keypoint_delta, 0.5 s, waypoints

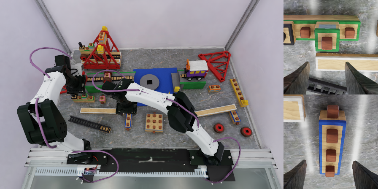R -101 779 322, 0 99 17, 100 1 -7, 53. L -362 741 434, 0 94 35, 100 1 -2, 39. Camera 850, -3 87 49, 100 3 0

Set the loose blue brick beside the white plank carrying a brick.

R502523504500501502509499500 L500500500496500500505500500
